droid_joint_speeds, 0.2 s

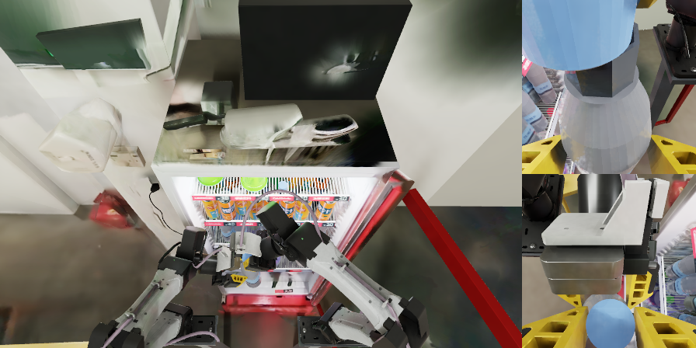R joints 43 70 64 -54 -27 -41, 159 27 671, 1 64 -76, 100 3 3, 29. L joints -14 58 22 -23 62 56, 154 42 582, 3 -92 -40, -100 -3 -1, 51. Camera -99 -22 1448, 57 1 -82, 1 -100 -1

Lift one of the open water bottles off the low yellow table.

[0.00, -0.02, -0.01, 0.01, 0.00, 0.00, 1.00, 0.01, 0.00, 0.01, -0.02, 0.01, 0.01, 0.88]
